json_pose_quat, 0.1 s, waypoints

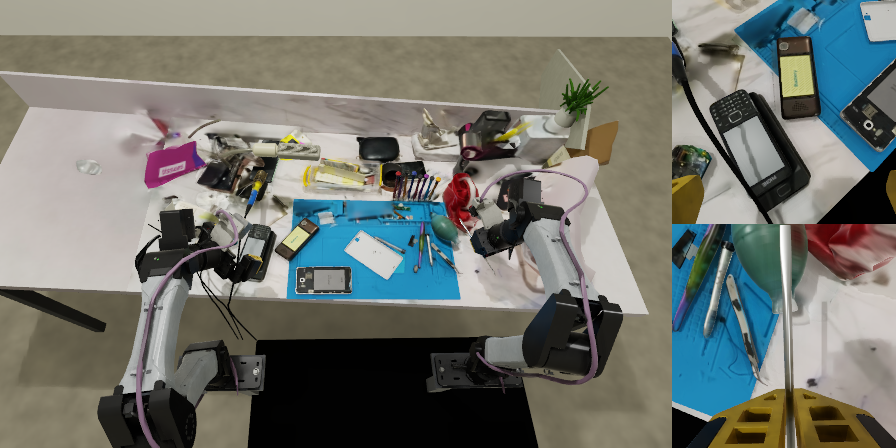R 284 -330 115, 24 16 -96, 36 -93 -7, 4. L 252 251 169, 50 -47 -73, -66 -75 3, 94. Camera -111 46 962, 47 -2 -88, -1 -100 1
{"right": {"position": [0.284, -0.330, 0.115], "rotation": [0.058, -0.974, -0.175, -0.135], "gripper": 0.004}, "left": {"position": [0.252, 0.251, 0.169], "rotation": [0.145, 0.872, -0.323, 0.338], "gripper": 0.094}}

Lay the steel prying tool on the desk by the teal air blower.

{"right": {"position": [0.263, -0.370, 0.115], "rotation": [0.020, -0.981, -0.123, -0.149], "gripper": 0.000}, "left": {"position": [0.252, 0.231, 0.159], "rotation": [0.176, 0.822, -0.396, 0.370]}}
